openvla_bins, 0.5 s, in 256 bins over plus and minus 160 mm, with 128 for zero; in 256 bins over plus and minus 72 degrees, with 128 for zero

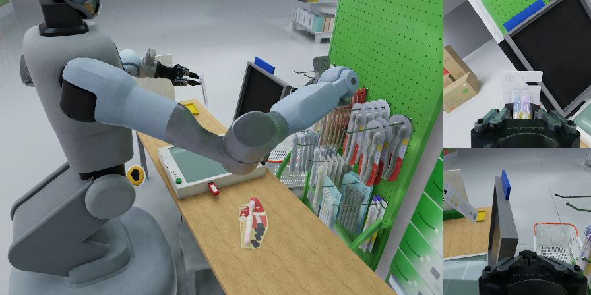R 248 -181 1151, -20 -4 98, 97 -12 20, 0. L -90 -280 1365, 92 17 35, -1 91 -42, 26. Camera 1229, 0 -84 -54

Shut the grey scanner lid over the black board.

128 128 128 128 128 128 1 153 105 151 79 115 122 0
